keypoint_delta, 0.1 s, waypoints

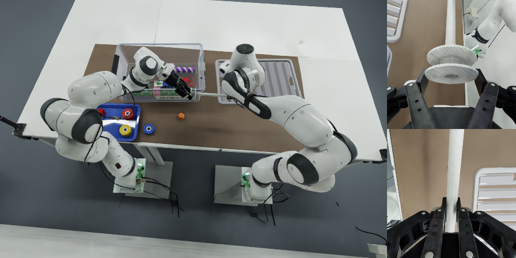R 208 921 592, 0 100 -1, 1 1 100, 17. L -1 924 599, 75 56 -36, -4 -50 -87, 70. Camera 1171, 1 92 39, 100 -1 0

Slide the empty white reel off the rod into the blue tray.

R500500500500500516500500484 L498500501501521533499481464
